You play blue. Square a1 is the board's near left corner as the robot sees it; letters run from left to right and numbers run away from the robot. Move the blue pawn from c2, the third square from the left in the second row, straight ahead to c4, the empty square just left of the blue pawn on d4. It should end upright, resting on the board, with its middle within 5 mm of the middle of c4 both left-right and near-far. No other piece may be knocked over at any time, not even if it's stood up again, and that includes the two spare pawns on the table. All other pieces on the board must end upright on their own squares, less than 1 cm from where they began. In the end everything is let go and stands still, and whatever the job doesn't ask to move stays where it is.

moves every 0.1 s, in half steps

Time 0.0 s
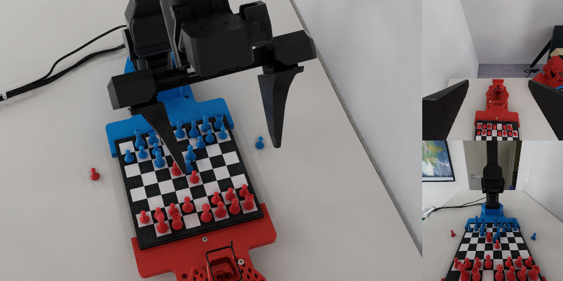C556 R509612321523564427405499470087

R498514516506504500460
R494526529515508500460
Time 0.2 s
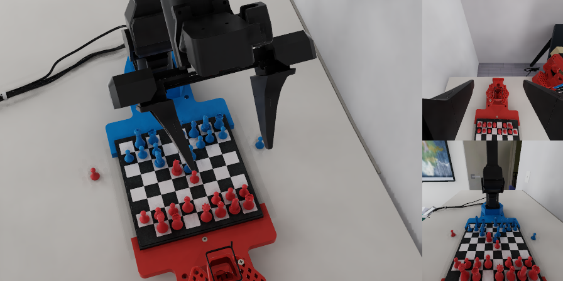C556 R509613322522566428404499471061

R489548555527514501460
R487562571533518501467
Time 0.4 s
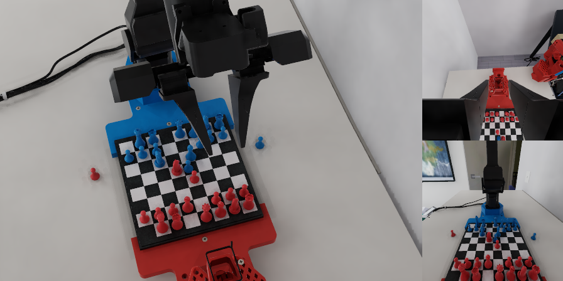C556 R508618328518573434403502476025

R485578585539522500489
R483586591543524502500
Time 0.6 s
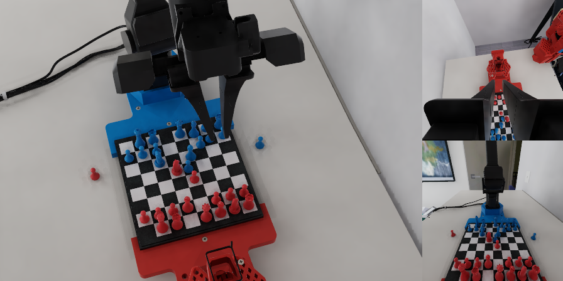C556 R506626337512582444401504484015

R481590592543526502506
R483590591544526500500
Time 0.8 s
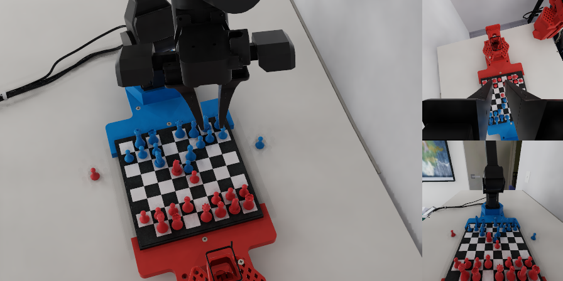C556 R504635346507589456400504494017

R484592587544526500500
R483594584546526500500
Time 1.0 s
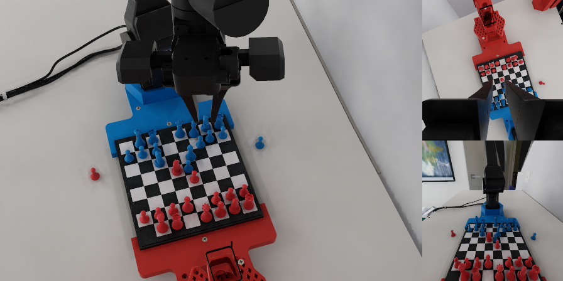C556 R502644355502595469400504504016

R484596579544524500500
R486596573542524499500
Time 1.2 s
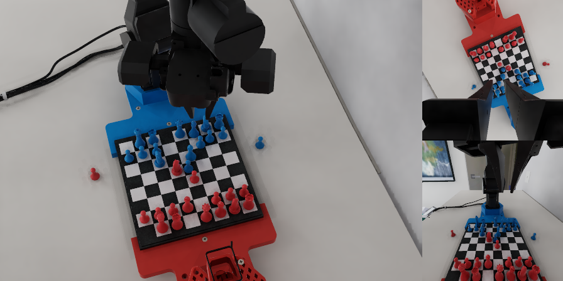C556 R500653363500599484401502513016

R488588559537520500500
R489578547533518501500
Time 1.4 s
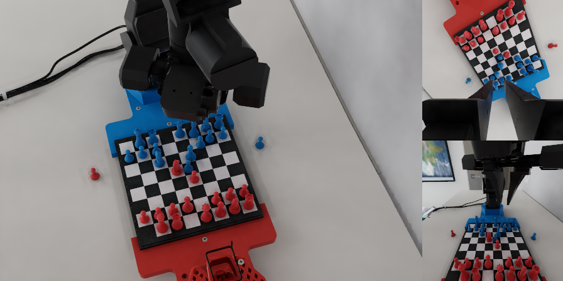C556 R499662369499600496402500520016

R493562533525514501500
R495552526518510501500
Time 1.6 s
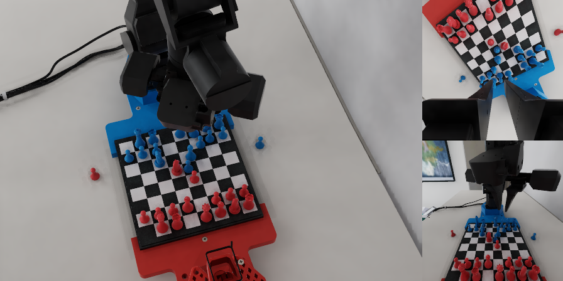C556 R498668372499600504403498525016

R498534516513508499500
R497522510508504500500
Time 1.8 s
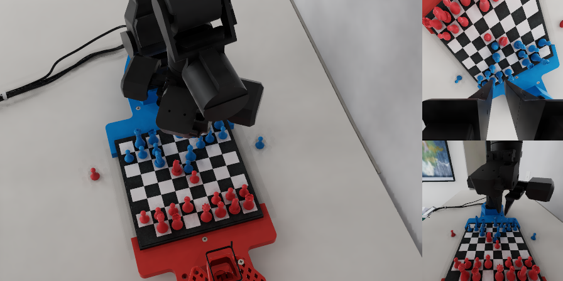C556 R498671374499600508404497527016

R499510504
R499504502
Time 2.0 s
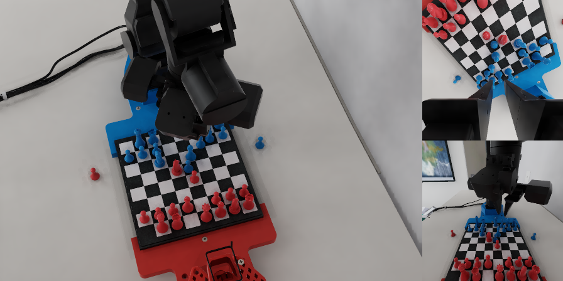C556 R498672374499600509404496527016

hold
hold
R508520494
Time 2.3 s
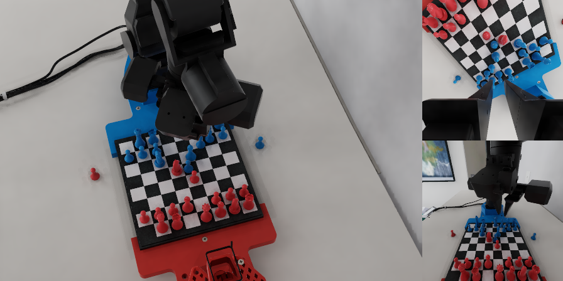C556 R498672374499600509404496527016

R516542488
R513544491
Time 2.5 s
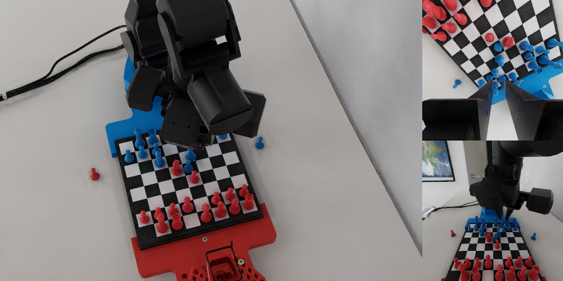C556 R500677373499600509404497527016

R505534497
R501526502
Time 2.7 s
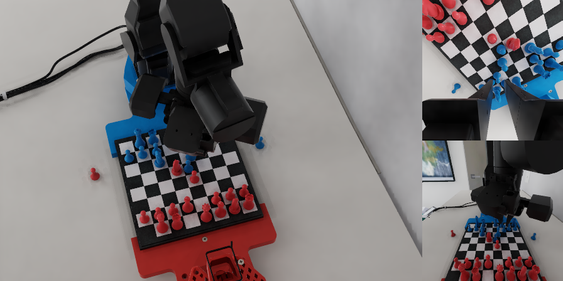C556 R500680373499600509404496527016

R501524502
R502518501
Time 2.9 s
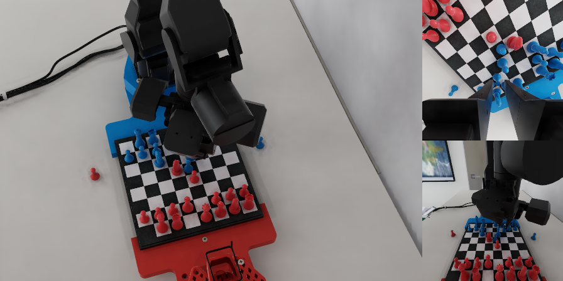C556 R500682373499600509404496527016

R500514500
R500510500
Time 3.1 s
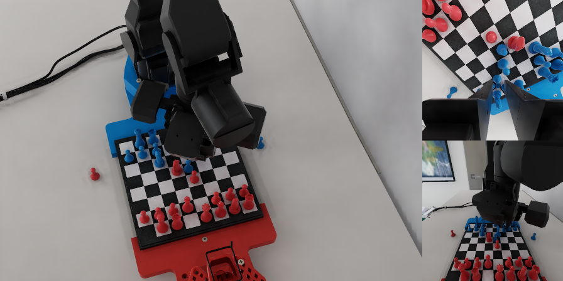C556 R500683373499600509404496527016

R500506500
hold
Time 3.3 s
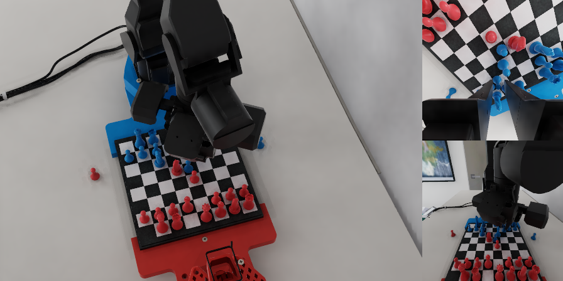C556 R500684373499600509404496527016

hold
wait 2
R502500501500500500495
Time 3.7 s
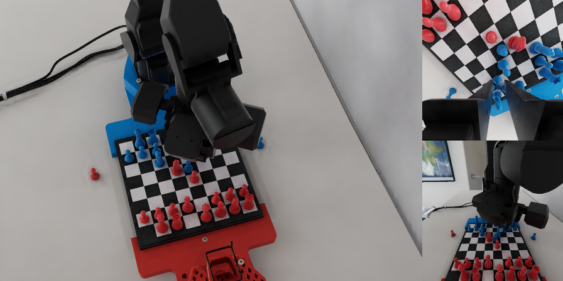C556 R500684373499600509404496527015

R502500501500500500495
R500500500500500500493
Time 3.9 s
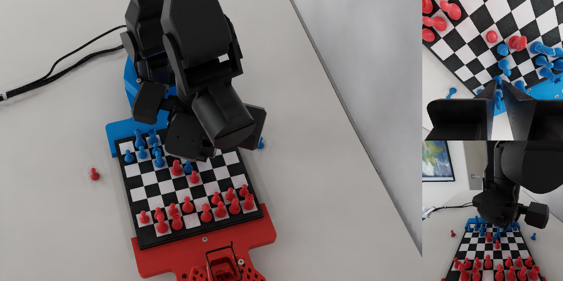C556 R500684373499600509404496527008

R498500499500500500495
R500500500500500500495
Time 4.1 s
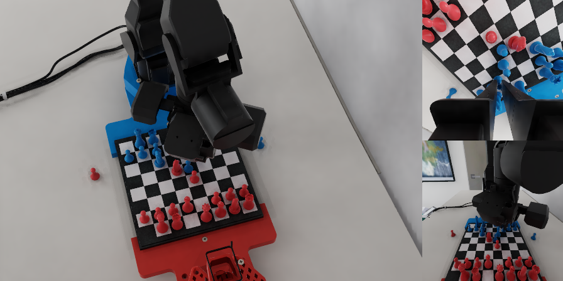C556 R500684373499600509404496528005

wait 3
R500494500500500500505
R500488500
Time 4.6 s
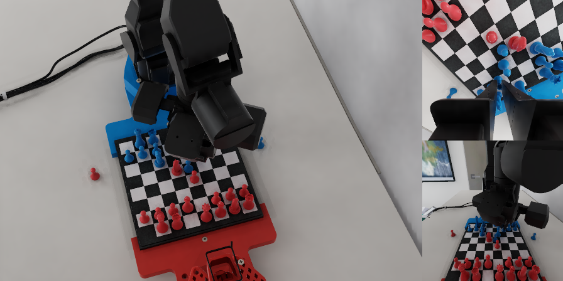C556 R500683373499600509404496527005

R501486498
R501484496
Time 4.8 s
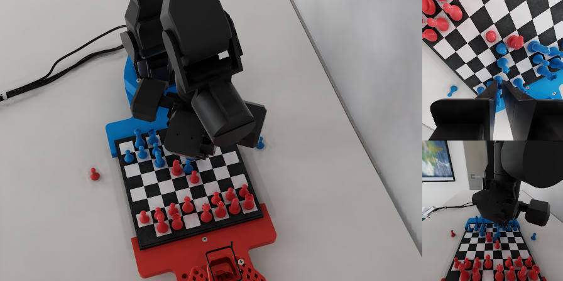C556 R500682373499600509404496527005

R501490496
R501496496
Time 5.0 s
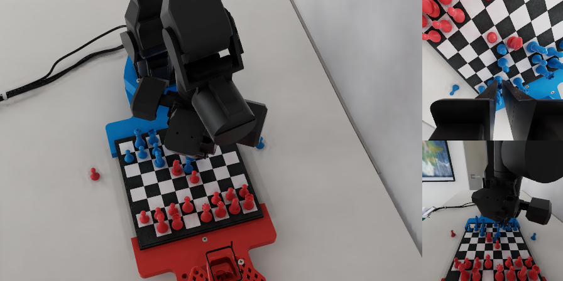C556 R500681373499600509404496527005

hold
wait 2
R504498493
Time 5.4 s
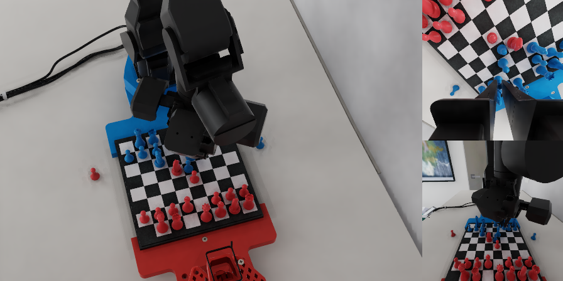C556 R500681373499600509404496527005

R508496488500498500500
R511496476500470500500
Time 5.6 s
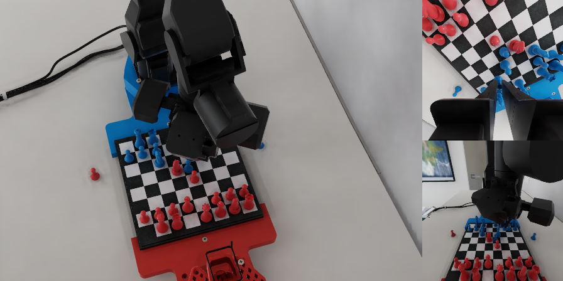C556 R501680371499600509403496525005

R512496470500444500500
R507500467500432500500
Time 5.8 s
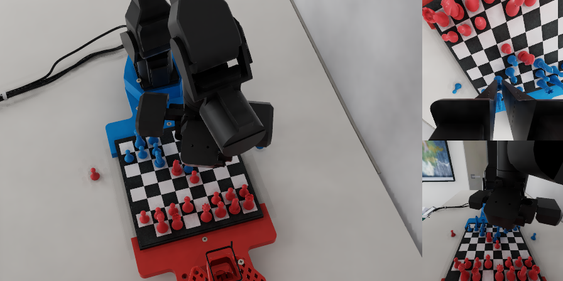C556 R502680368498600509400497503005

R503504468499436502500
R498510479499462502500
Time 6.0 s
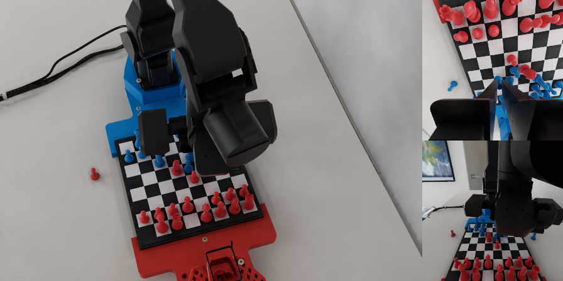C556 R503681365496600509401497483005

R497514487498486499500
R497514495
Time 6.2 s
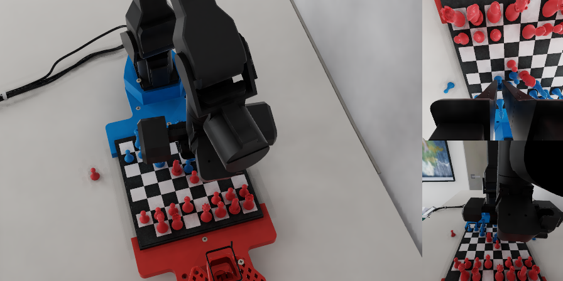C556 R502682364496600508402497481005

R498510499
R500506500
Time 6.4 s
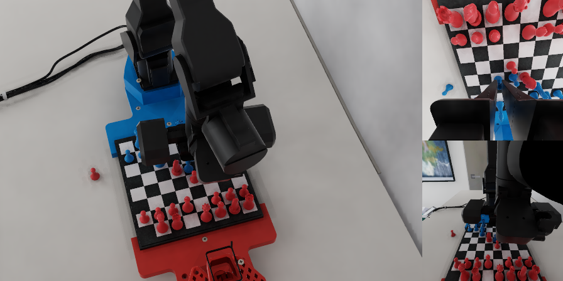C556 R502683364496600508402497481005

R500504500
hold
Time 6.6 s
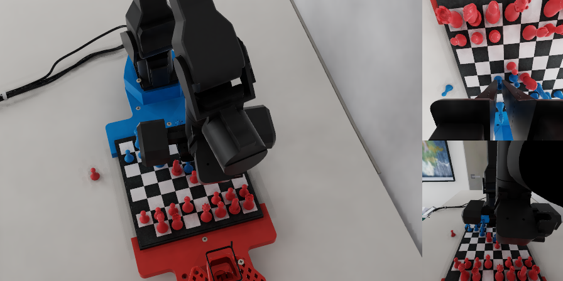C556 R502683364496600508402497481005

hold
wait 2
R500500500499500502514
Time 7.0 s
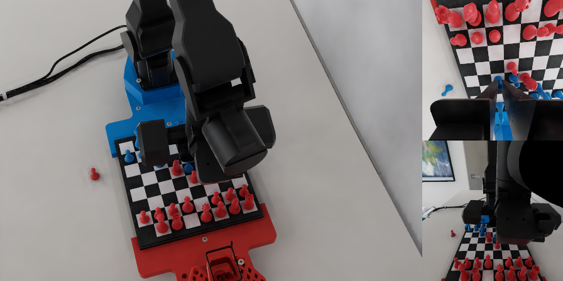C556 R502684364496600508402497481006

R500498500499500502512
R500494500500502500508
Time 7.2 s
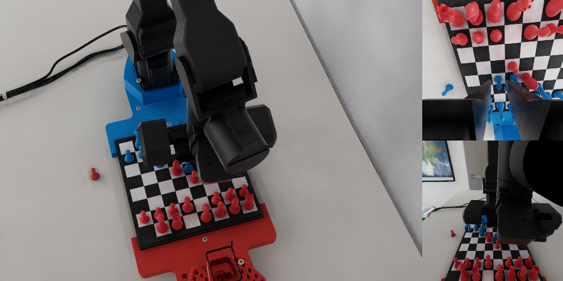C556 R502683364495600508402497481016

R500492500
R501476498500500500505
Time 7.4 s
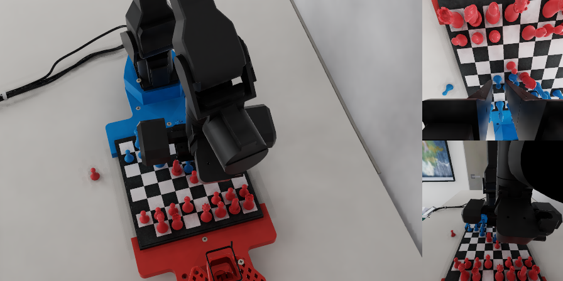C556 R502682363496600508402497481017

R501462498
R501446498
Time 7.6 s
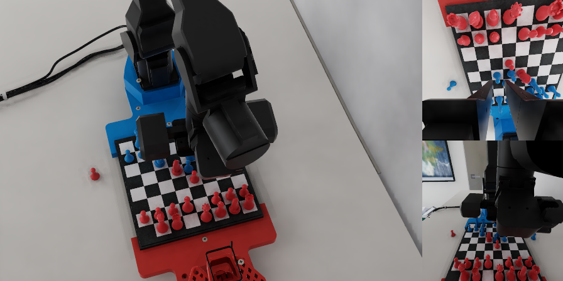C556 R502678363495600508402497481017

R502440499
R502444501
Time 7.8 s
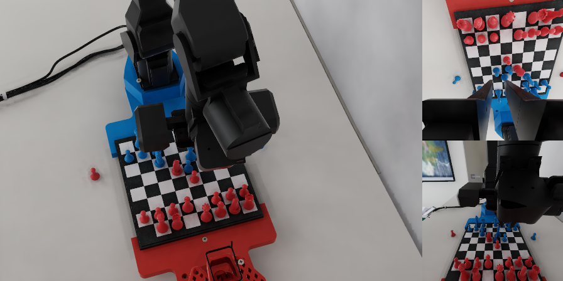C556 R502672363495600508402497481017

R500454500
R500470500
